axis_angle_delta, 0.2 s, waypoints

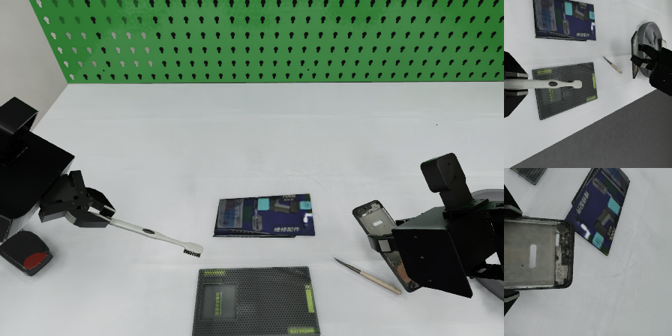R 445 -231 90, 52 40 -76, 48 -87 -13, 72. L 411 244 200, -14 -78 -61, -98 18 0, 10. Camera 131 26 580, 70 -2 -71, -2 -100 1

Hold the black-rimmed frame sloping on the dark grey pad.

right position: -1.1 3.0 0.0; rotation: 0.24 -0.26 0.93 6.4; gripper: 3.1
left position: 0.0 0.0 0.0; gripper: 0.3
